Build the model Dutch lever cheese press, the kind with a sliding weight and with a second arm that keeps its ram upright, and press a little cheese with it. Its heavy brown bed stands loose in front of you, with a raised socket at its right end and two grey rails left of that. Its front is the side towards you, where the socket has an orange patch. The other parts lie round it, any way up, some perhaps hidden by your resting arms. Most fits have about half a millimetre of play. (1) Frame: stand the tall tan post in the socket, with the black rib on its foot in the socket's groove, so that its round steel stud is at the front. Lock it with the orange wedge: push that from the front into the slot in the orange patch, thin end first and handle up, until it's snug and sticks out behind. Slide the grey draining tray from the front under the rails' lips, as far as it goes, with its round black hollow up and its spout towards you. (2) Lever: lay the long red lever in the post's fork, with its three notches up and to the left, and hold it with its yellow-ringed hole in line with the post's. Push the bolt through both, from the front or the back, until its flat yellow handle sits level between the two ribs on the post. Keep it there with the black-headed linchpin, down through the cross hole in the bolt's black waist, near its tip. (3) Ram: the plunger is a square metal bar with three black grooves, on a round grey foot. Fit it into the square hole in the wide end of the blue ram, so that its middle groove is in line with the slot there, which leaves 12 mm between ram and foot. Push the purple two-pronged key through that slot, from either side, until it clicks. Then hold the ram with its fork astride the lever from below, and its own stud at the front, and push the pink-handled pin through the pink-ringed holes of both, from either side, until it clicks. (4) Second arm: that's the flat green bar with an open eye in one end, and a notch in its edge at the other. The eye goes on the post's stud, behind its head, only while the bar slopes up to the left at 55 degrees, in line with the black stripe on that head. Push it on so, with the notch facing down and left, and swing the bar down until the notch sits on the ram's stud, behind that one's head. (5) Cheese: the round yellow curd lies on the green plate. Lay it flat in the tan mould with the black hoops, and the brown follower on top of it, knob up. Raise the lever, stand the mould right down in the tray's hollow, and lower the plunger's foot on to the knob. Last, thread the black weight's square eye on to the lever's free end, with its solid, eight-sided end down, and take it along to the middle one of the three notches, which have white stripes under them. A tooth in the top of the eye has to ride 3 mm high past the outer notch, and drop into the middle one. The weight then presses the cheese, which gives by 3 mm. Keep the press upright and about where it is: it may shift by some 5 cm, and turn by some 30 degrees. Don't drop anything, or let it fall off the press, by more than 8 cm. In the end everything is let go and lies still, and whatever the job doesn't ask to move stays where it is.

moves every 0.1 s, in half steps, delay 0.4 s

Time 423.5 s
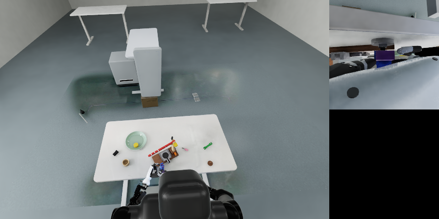C549 R489791341454543578413495451022e586749288 L486781345593478530471506595026e426749257

R502502498500500500522
R502502500500500500522
R498496504500500502511 L502506498
R496492504 L502508498
R498492504 L500506498
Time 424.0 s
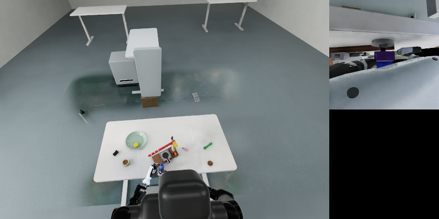C549 R489792341454544578413496451028e586749288 L486780345593478530471506595026e426749257

R498494502
R498496502
R500496498
R502494494
